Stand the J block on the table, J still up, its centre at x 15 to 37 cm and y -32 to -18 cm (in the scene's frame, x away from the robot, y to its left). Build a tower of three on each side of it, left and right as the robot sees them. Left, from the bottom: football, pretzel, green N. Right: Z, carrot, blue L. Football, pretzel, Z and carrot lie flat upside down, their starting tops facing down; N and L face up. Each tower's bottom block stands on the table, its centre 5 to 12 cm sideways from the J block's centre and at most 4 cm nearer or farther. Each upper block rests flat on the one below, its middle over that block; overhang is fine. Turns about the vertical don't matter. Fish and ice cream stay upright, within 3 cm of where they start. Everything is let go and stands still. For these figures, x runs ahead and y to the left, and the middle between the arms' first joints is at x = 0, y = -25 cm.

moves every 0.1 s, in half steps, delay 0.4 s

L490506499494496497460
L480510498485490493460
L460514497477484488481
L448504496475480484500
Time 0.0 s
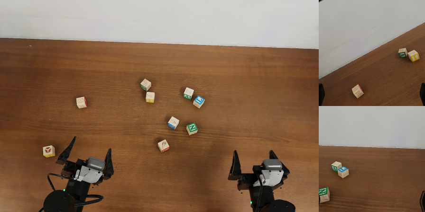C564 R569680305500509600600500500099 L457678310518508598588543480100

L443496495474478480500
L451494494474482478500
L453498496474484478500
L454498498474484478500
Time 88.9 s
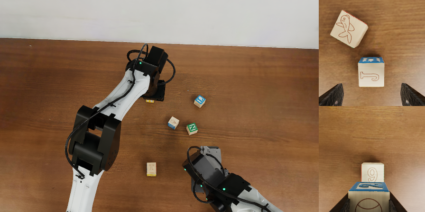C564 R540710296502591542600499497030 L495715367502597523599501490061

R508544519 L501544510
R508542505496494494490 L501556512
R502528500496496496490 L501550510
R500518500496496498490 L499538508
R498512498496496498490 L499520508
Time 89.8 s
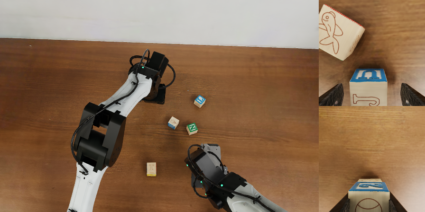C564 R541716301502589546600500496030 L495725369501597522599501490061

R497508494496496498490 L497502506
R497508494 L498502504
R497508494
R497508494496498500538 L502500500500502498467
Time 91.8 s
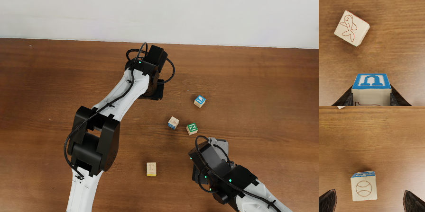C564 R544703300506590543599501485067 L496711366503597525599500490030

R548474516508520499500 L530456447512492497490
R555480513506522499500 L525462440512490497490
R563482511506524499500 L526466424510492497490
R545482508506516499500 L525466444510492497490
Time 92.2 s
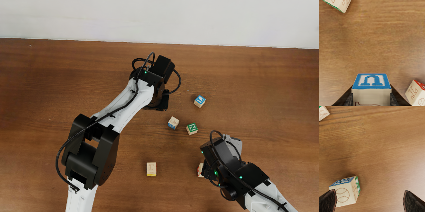C564 R551702301511590542596501474067 L499711354502598521599500490030

R545488504504514498500 L523466446510492497490
R552494502500516498500 L523470440510490497490
R562494501500518498500 L526472424510490499490
R546494498500512498500 L523468444512492497490
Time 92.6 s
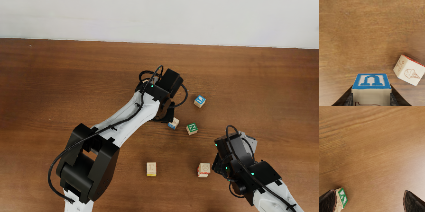C564 R561700303517589541592501460067 L504710341503598521599500490030

R542496498500512498500 L521468446512490497490
R548498498500514500500 L519472440512488497490
R560498499500518500500 L526474424510490497490
R542498498500512500500 L521472446510490495490
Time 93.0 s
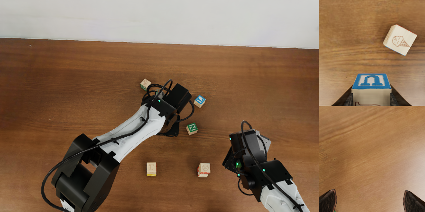C564 R570700303522590539587500450067 L507711330501598520600500490030

R540496503500512500500 L520472448510490495490
R547494506500514500500 L519476440510488497490
R559492507502518498500 L523478422510490497490
R541488513504512498500 L517476442510490497490
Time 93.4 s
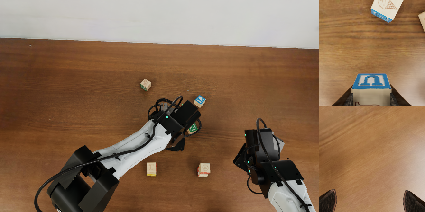C564 R578700303526590535581499442067 L510711319501598520600501491030

R538484517506514499500 L513480443510488497490
R540482519506520499500 L511484443510488499490
R538480521508520499500 L511486441508490499490
R524480520508512497500 L510492455508490497490
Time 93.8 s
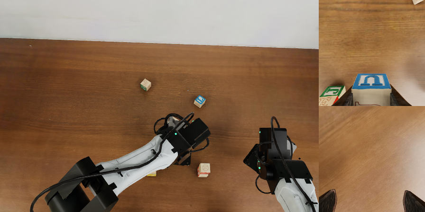C564 R585701301529591531576498435067 L514711309500598520600501492030

R514482519508508497500 L507498469510488495490
R510482517508506497500 L504496482510490495490
R510482517508506497500 L506498496510492495490
R510480517510506497500 L503502506510494495490
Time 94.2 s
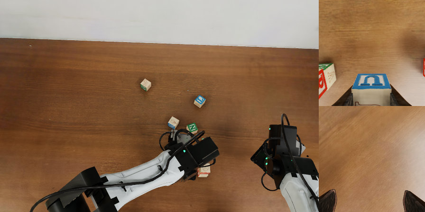C564 R590701302531591527570497429067 L516712299498598519600503494030

R510480517510506497500 L501508508510494497490
R509484513508504497500 L497512506508496499490
R508490505 L497512506508496501490
R506494501 L495516506506496503490
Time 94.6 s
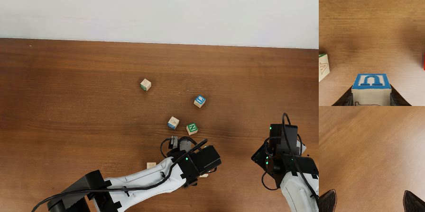C564 R591701302531591527570498428067 L517714297500598520600501496030

R504496502 L493516507506496503490
R502496502 L495516508506496501490
L495508506506496501490
L494502504506496501490
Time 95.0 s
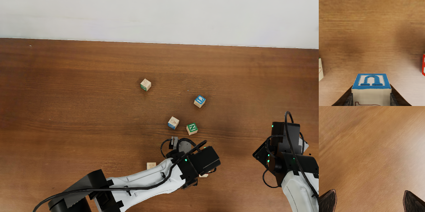C564 R591699304532590529568500427067 L518716297501598521600500496030

L494498504506496501490
L494498504506496501490
L494498504506498501490
L494498504506496501490
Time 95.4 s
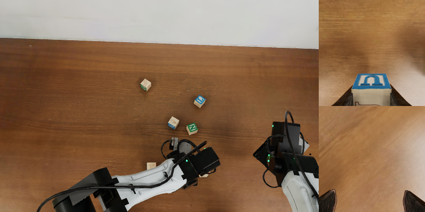C564 R592699304533590529568499427067 L518719297500598521600500496030

L494498504506498501490
L498496504
L498496502
L502494502
L502496500
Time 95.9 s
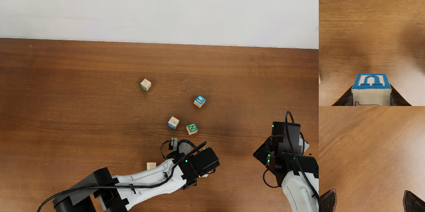C564 R592699304533590530568499427067 L517719298499597522600501497030

L502496500
L502496500
L502496500
L502496500
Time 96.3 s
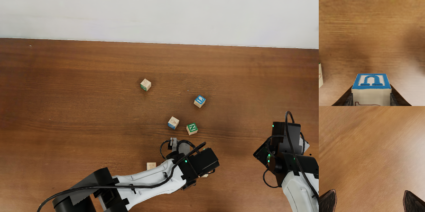C564 R592699304533590530568500427067 L517719298498597524600502498030

L502496500
L502512504
L503528506498500498490
L498536504
L494540501494500504490
L490540499493500507490
L490536499493500507490
L492528499494502504490
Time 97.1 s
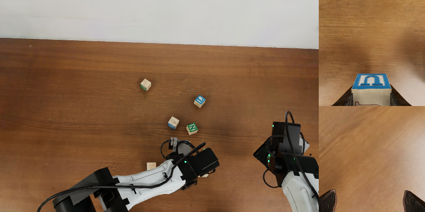C564 R592699304533590530568500427067 L518720299502597525600499498030

L492524497494502504490
L492522497494502504490
L492520497494502504490
L492520497494502504490
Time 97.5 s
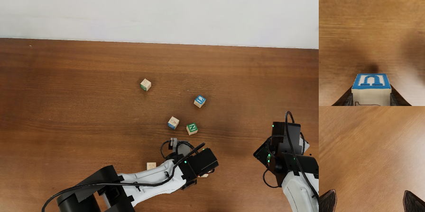C564 R592699304533590530568500427067 L518723300501597525600499498030

L492518497494502504490
L496516496494502504539
L498510496494502503539
L502504498496502500523
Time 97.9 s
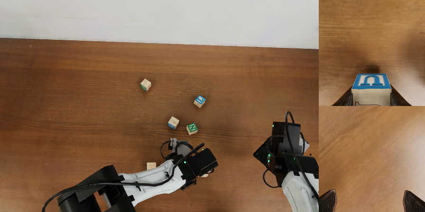C564 R592699304533590530568500427067 L518723300501597525600499499030

L502500500
hold
hold
L517466509503502494500
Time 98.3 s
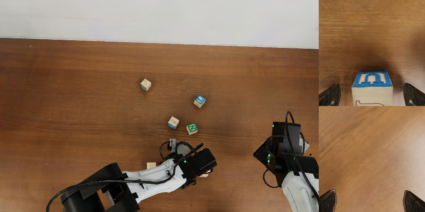C564 R592699304533590530568500427067 L517726300499597523600501498067

L529434516509504487500
L532408521509516487500
L532388523511526485500
L529392534511538487500
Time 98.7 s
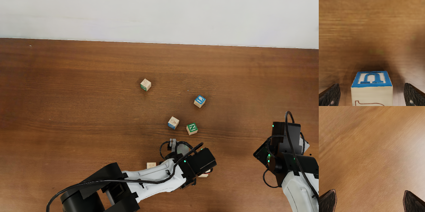C564 R592699304533590530568500427067 L517726299500597522600501498068

L523408538509546491500
L522430550508552495493
L523442558506556496493
L528452564506558496500
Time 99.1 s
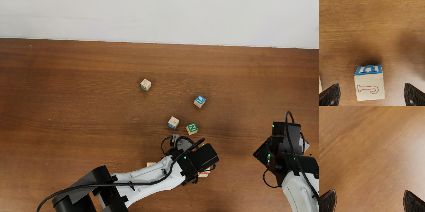C564 R592699304533590530568500427067 L519715301503597523599500488068

L528466564504560500500
L527482558502562502500
L525488558500562502500
L525486558502562500500
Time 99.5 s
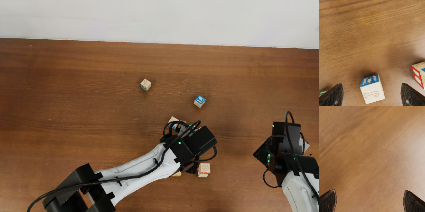C564 R592699304533590530568500427067 L520708309509597523595499468061

L529484560502562498500
L529484558502562498500
L531484560502562498500
L529490554502562498500
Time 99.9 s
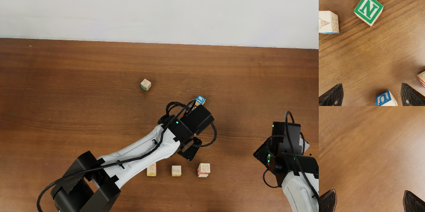C564 R592699304533590530568500427067 L522706321513597519581501441061

L530494552502562496500
L529502538502556496500
L531508530501550494500
L527514516501536494500
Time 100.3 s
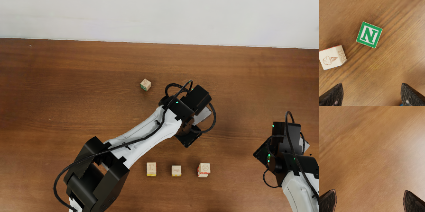C564 R592699304533590530568500427067 L524706330516598514564501423061

L525516510501522494500
L521512508503512494500
L521508508503506492500
L518508504501504494500
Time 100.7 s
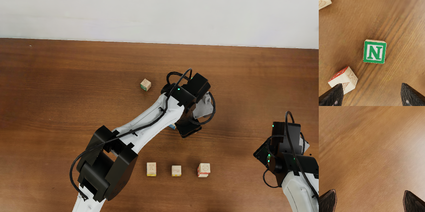C564 R592699304533590530568500427067 L526709336518598509543500410061

L514514501
L514520499
L514520501
L512512499
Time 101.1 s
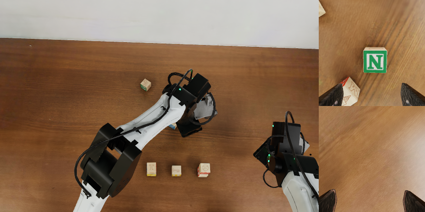C564 R592699304533590530568500427067 L528712337520597509537501407061

L510506495
L510504495
L510504495
L510504495
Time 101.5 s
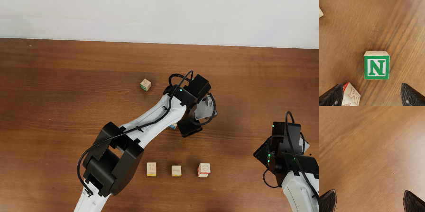C564 R592699304533590530568500427067 L529715338520598509536501407061

L510504495
L507504493
L505504494
L502504496
hold
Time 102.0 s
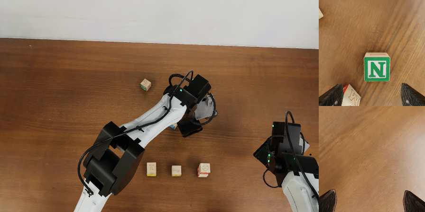C564 R592699304533590530568500427067 L529715338521597509536501407061

hold
hold
hold
hold
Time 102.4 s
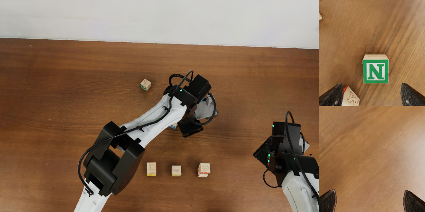C564 R592699304533590530568500427067 L530715338522597508536500407061

hold
L508514499
L516528499
L518544496
L516552495
L513542493
L512530495
